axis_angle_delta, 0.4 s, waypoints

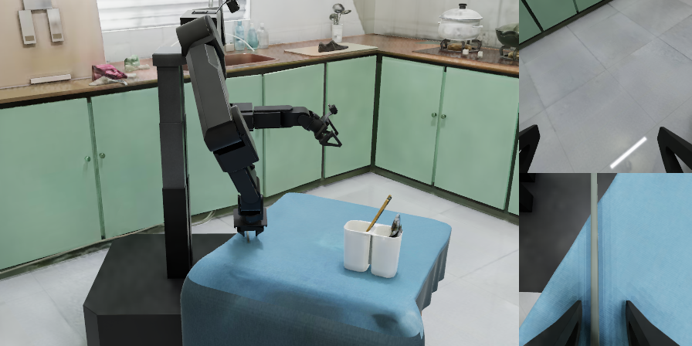R 261 -273 14, -1 51 -86, 100 3 1, 35. L 604 268 160, 82 9 -56, 0 -99 -15, 99. Base. Camera 261 -2027 856, 2 94 -34, 100 -2 0

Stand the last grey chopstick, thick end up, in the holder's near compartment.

right position: -0.7 -0.1 0.0; rotation: 0.15 0.70 0.70 0.8; gripper: 0.0
left position: 0.0 0.0 0.0; rotation: -0.66 0.63 0.41 0.1
base: 0.0 0.0 0.0
